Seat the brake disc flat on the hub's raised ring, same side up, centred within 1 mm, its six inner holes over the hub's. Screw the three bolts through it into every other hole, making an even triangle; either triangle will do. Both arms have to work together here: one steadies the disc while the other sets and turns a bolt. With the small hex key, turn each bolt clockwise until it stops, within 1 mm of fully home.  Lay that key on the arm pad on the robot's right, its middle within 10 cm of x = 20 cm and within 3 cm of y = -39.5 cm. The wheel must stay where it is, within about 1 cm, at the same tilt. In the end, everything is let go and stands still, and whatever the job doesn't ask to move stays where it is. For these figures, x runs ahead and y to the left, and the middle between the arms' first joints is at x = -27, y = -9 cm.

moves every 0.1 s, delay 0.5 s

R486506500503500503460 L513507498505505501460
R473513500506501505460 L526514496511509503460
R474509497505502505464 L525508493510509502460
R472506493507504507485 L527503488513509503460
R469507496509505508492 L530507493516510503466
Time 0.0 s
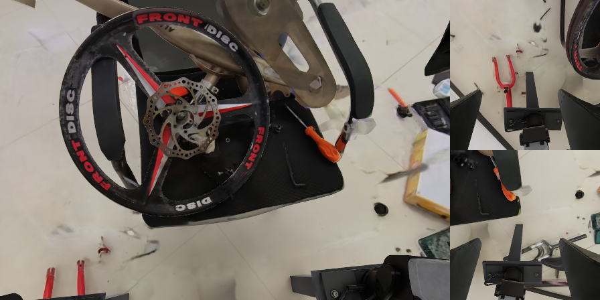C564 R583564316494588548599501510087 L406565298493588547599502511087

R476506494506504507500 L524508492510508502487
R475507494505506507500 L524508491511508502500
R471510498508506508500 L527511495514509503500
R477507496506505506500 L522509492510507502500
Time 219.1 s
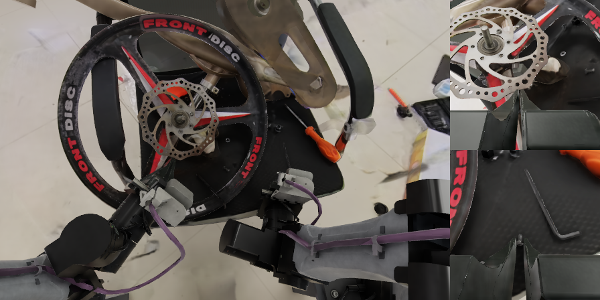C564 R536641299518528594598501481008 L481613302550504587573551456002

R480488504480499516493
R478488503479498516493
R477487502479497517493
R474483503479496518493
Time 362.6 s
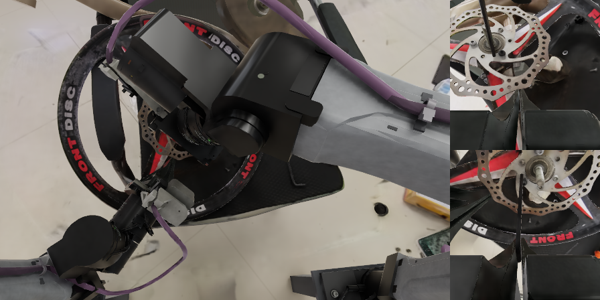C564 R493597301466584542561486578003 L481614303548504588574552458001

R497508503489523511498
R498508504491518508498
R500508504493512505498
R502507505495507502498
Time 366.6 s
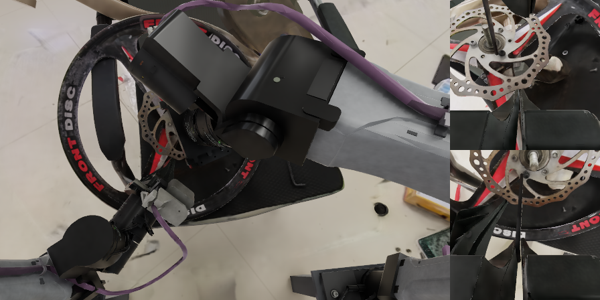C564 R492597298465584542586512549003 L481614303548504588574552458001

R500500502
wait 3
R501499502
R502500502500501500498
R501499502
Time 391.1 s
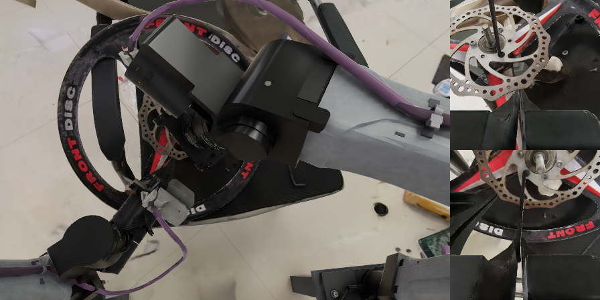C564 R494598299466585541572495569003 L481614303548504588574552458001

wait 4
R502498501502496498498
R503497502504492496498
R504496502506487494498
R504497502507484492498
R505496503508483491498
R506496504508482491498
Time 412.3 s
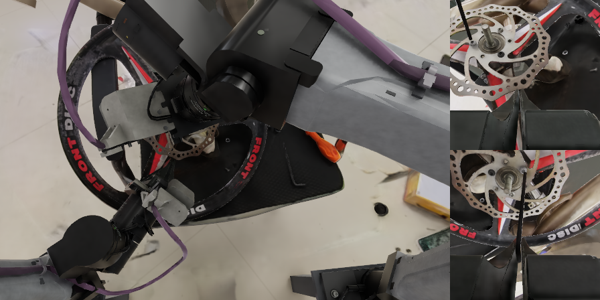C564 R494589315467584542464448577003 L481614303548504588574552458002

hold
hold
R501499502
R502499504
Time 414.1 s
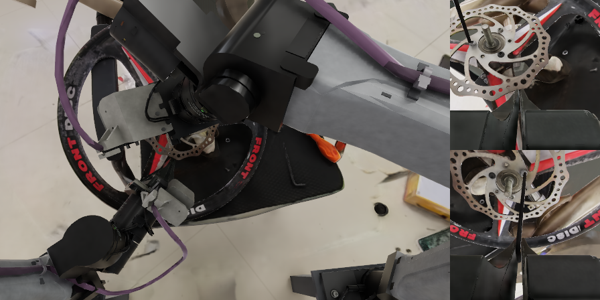C564 R493589315466584542463447577003 L481614303548504588574552458002

hold
hold
hold
R501501500
hold
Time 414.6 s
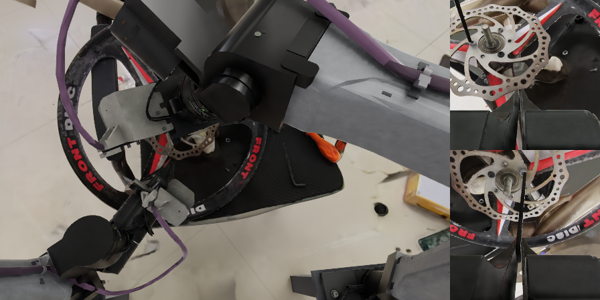C564 R494589315466584542463447577003 L481614303548504588574552458002

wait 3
R500500498
R500500497
R500500497
R500500496
R500500496
R500499496
R499498496
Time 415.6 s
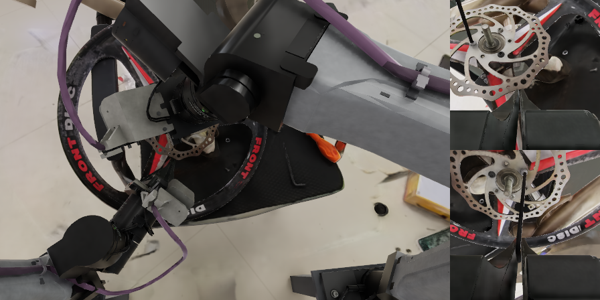C564 R494590315466584542463447577003 L481614303548504588574552458002

R499498496
R499498496
R500498497
R500500500
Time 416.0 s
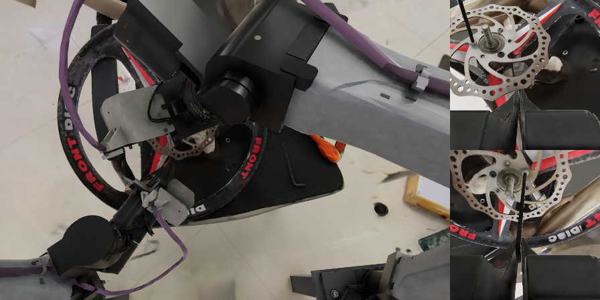C564 R494590315466584542463448577003 L481614303548504588574552458002

R500500500
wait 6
R500500499500501501498
R499500499499503501498
R499501499498505502498
R499501499497507503498
R498501499497507504498
R498502499497507504498
R498501499498505502498
R498501500499503501498
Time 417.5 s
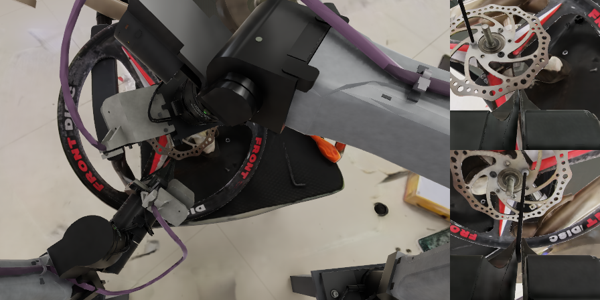C564 R494590315466584542466448578003 L481614303548504588574552458002

R497501501
R497501501
R500500500
hold
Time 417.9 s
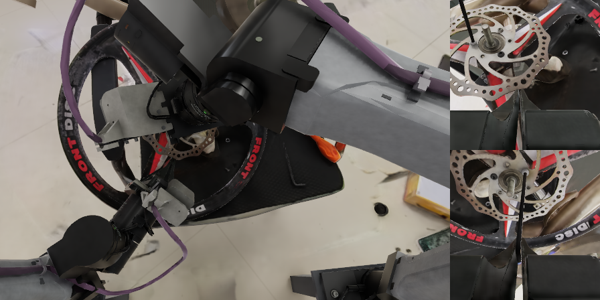C564 R494591314466584542472449581003 L481614303548504588574552458002

hold
hold
hold
hold
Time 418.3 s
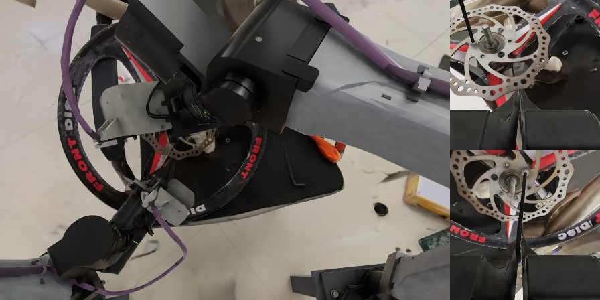C564 R494591314466584542474449582003 L481614303548504588574552458002

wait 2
R500500500500501501498
R500501500499503501498
R499501499498505503498
R499502499497507504498
R499502498496509505498
R499503498495511506498
R498503497494515508498
R498504496492518509498
R497504495491521511498
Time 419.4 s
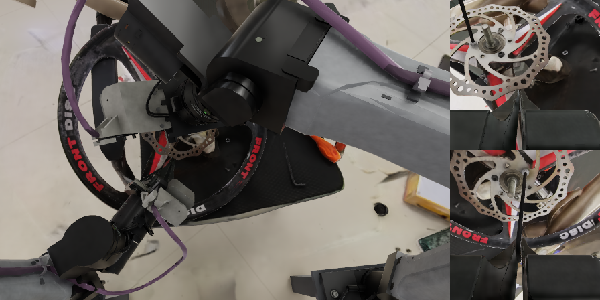C564 R494591314466584542478450583003 L481614303548504588574552458002

R496505495491522511498
R495505495490523512498
R494506496490523512498
R493506497490523512498
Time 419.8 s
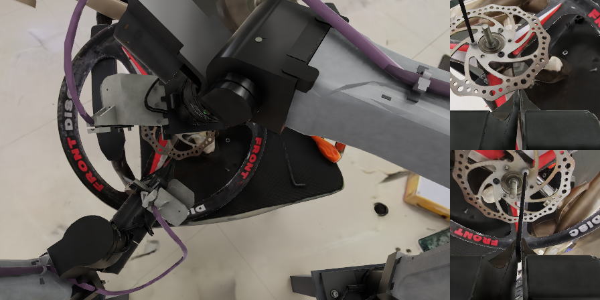C564 R494591312466584542492453588003 L481614303548504588574552458002

R493506497490523512498
R492505497490523512498
R492505498490523512498
R491505498490523512498
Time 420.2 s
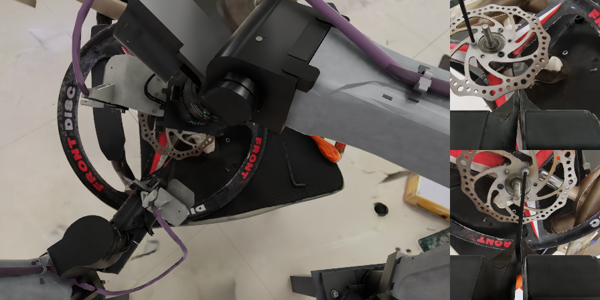C564 R494592310465584542516461591003 L481614303548504588574552458002

R490504498490523512498
R489504498490523512498
R489504499490523512498
R491504501493517509498
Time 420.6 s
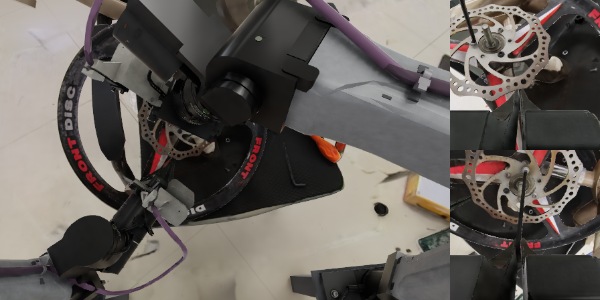C564 R493593308465584542540473587003 L481614303548504588574552458002

R492504502495510505498
R493504504497505502498
R494504504499503501498
R500500500500500500498
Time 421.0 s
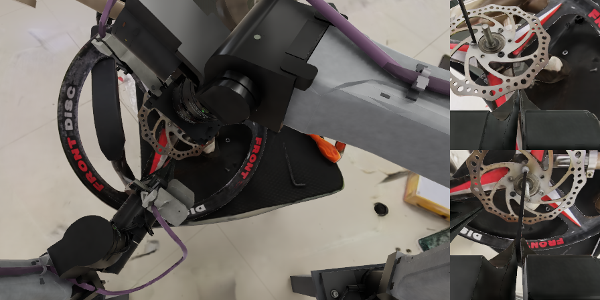C564 R491593306465584542561486578003 L481614303548504588574552458002

R500500500
hold
hold
hold
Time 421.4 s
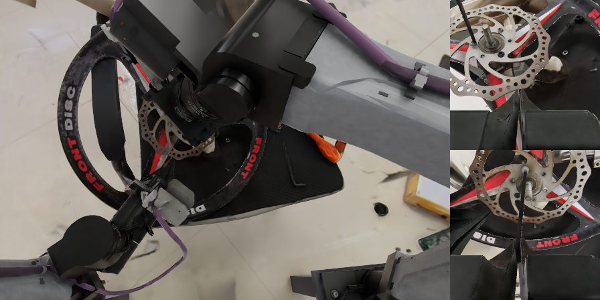C564 R491593306465584542568491573003 L481614303548504588574552458002

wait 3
R501498502503494496498
R502495503505488493498
R503493506507483489498
R501491508509479488498
R500491510510477488498
R500491509511476487498
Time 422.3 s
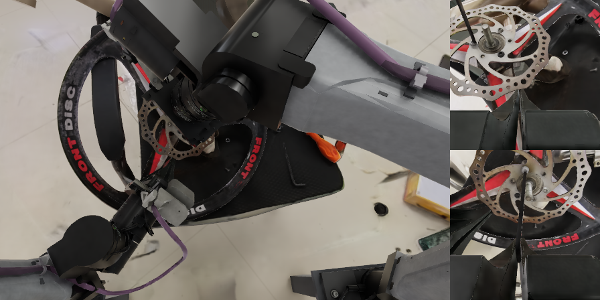C564 R491593306466584542567491573003 L481614303548504588574552458002

R499492509510476486498
R499491509510476486498
R497491510510475486498
R498491509510475486498
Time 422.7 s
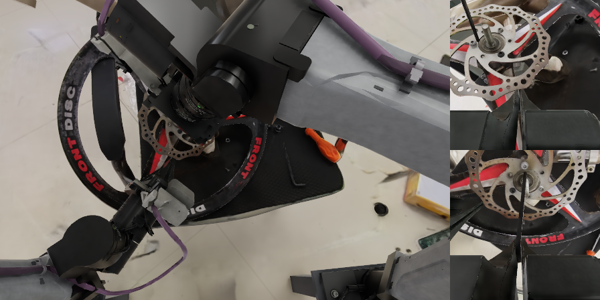C564 R493593307469586541552480583003 L481614303548504588574552458002

R497491509510475486498
R496491509509475486498
R495491510509475486498
R495492510509474487498
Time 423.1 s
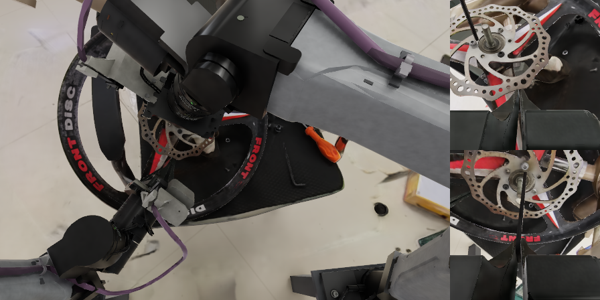C564 R494592309472587540528467590003 L481614303548504588574552458002

R495492509509474487498
R495492508508474486498
R495493506506481490498
R494495504504488494498
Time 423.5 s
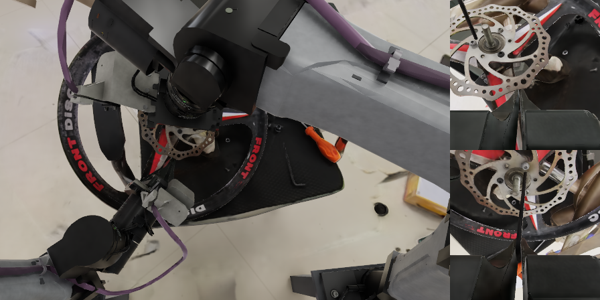C564 R494590312475588540501459591003 L481614303548504588574552458002

R495495502503494498498
R496495501502497499498
R496496501
R496496501
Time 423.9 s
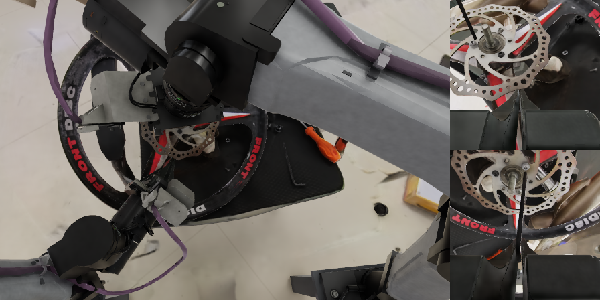C564 R494589314477589540474455585003 L481614303548504588574552458002

R497498500
hold
hold
hold
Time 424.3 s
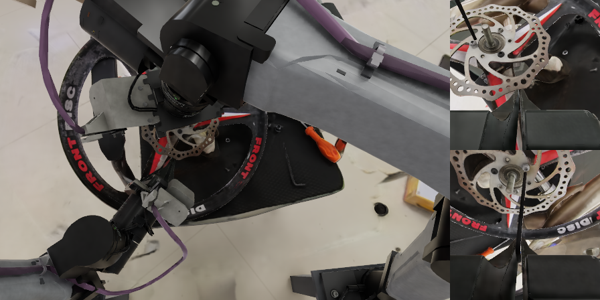C564 R493588314477589540470454584003 L481614303548504588574552458002

hold
hold
R500501499
R499501499
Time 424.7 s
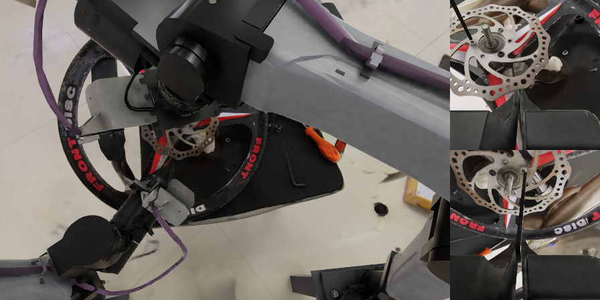C564 R492588314477588541468454583003 L481614303548504588574552458002

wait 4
R500501499500499500498
R499502499
R500502499
R500502499
R500502499
R500502499
R500502499
R501502499
R501502499
R502503499
R502502499
R501501499
hold
R500500500
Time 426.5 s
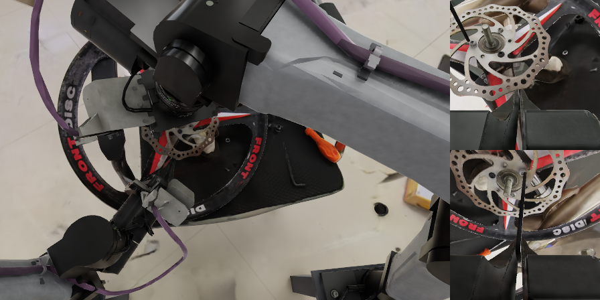C564 R492588314476588541468453583003 L481614303548504588574552458002

hold
hold
hold
R501500501
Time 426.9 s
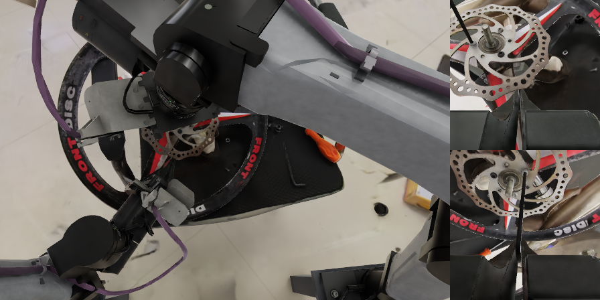C564 R492589314477588541468454583003 L481614303548504588574552458002

R502500502
R502500502
R502500501
hold
R502499500
R502499500
R502499500
hold
R500499501
R500500500
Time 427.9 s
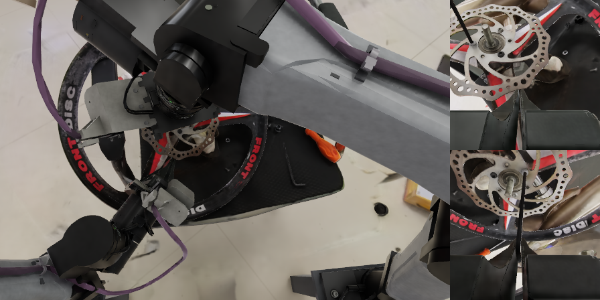C564 R492589314477588541467454582003 L481614303548504588574552458002

hold
hold
hold
hold
hold
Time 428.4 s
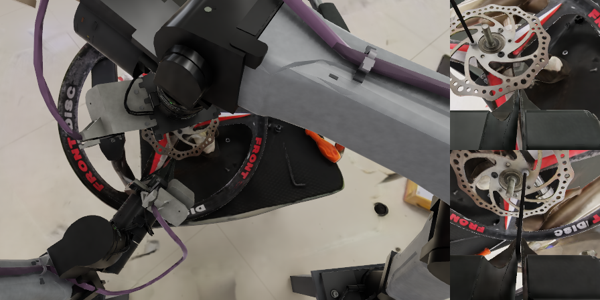C564 R492589314477588541467454582003 L481614303548504588574552458002

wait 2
R501500498497507503498
R501501497495513506498
R500502496493519509498
R500502495492523511498
R498502495491525513498
R498502496490525513498
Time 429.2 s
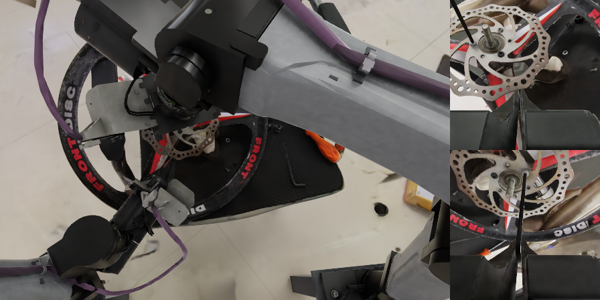C564 R492589314477588541468454582003 L481614303548504588574552458002

R497503497490526513498
R496504497490526513498
R494505498490526513498
R495505498490526513498
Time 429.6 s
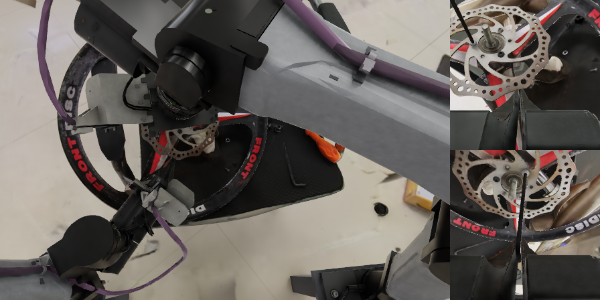C564 R492590313476588540487456589003 L481614303548504588574552458002

R494505498490526512498
R494505498490527512498
R493504498490527512498
R493506499490527512498
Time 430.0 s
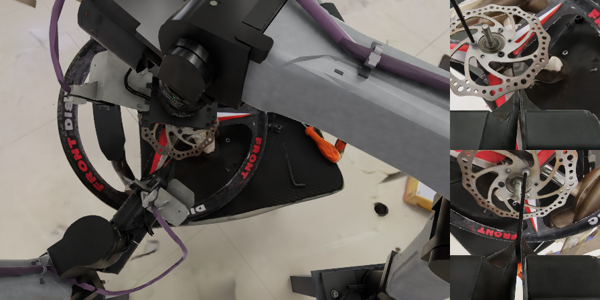C564 R492591311475589538512464592003 L481614303548504588574552458002

R492506500490526513498
R492505500490526513498
R492505500490527512498
R492505500490527512498
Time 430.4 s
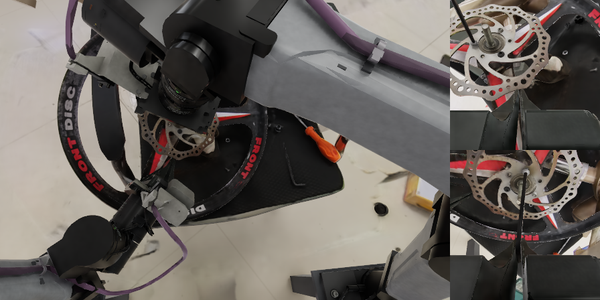C564 R492591309473589537537474589003 L481614303548504588574552458002

R492504501490527513498
R492504501490527513498
R492504501490527513498
R492504501490526513498
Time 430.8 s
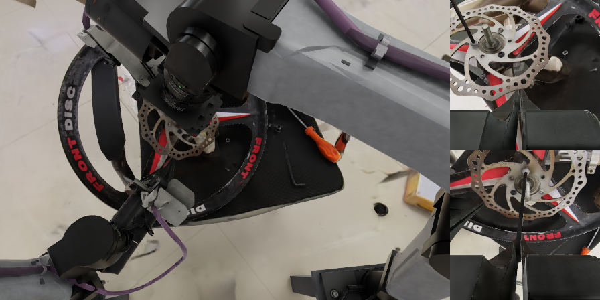C564 R490591307472589536559486580003 L481614303548504588574552458002

R494504502492520509498
R495504503495513506498
R496504504497508503498
R497504504498505502498
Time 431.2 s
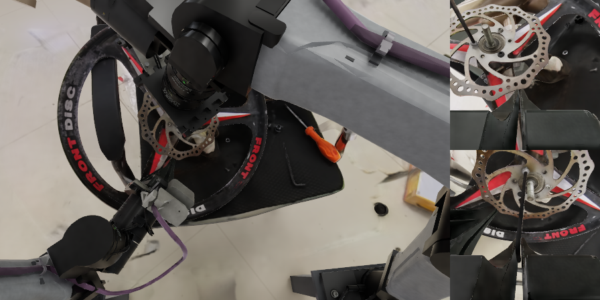C564 R489591306470589536577500564003 L481614303548504588574552458002

R500500500500500500498
hold
hold
hold
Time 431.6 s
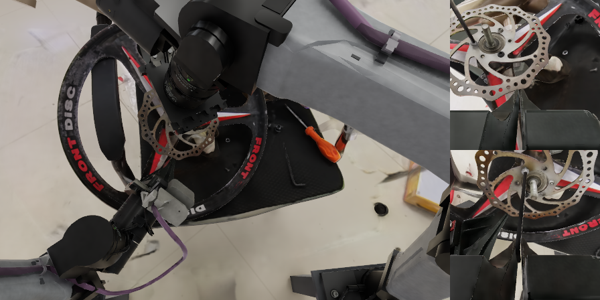C564 R488591305469588535585509552003 L481614303548504588574552458002

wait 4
R500500500
R499500501
hold
R498500502
R498500502
R498500502
R498500502
R498500502
R498501502
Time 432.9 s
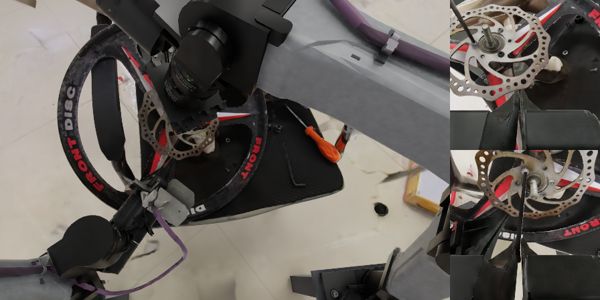C564 R488591305469588535585509552003 L481614303548504588574552458002

R498501503
R500500500
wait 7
R500500501
R499500501
R499501502
R498501502
R498501502
R498501502
R498501502
R498501502
R498501502
R498500502
R498500502
R498501502
R499501502
hold
hold
hold
hold
hold
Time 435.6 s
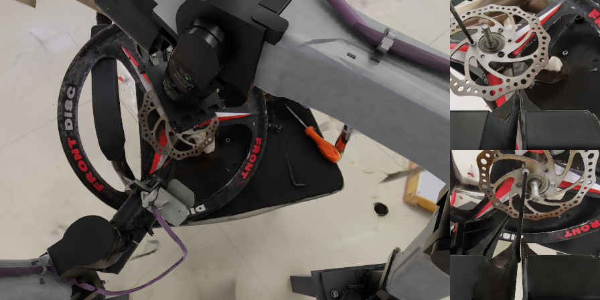C564 R487591306469588535585509552003 L481614303548504588574552458002

hold
R499500499498506503498
R497500498496512506498
R496502498494517508498
R494503498493519510498
R494503498493521510498
R495502498492522511498
R496501499492522511498
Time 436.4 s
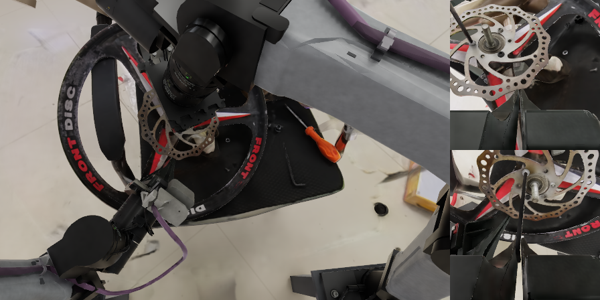C564 R487591306469588535586511549003 L481614303548504588574552458002

R497500499492523511498
R498500499492523511498
R498499499492523511498
R500500499494517508498
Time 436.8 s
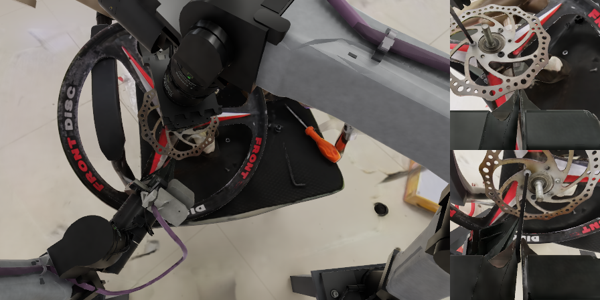C564 R485591306467588535592522532003 L481614303548504588574552458002

R501500498496511505498
R503501498498507502498
R504501498499504501498
R500500500500500500498
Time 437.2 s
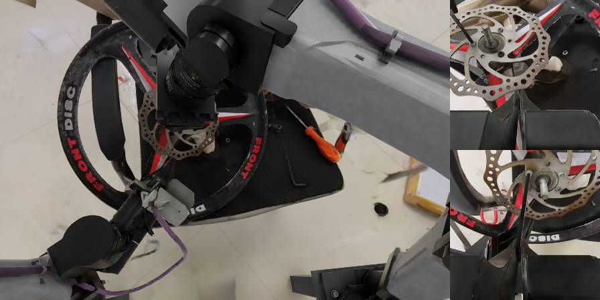C564 R483590306465587536594533511003 L481614303548504588574552458002

hold
hold
hold
hold
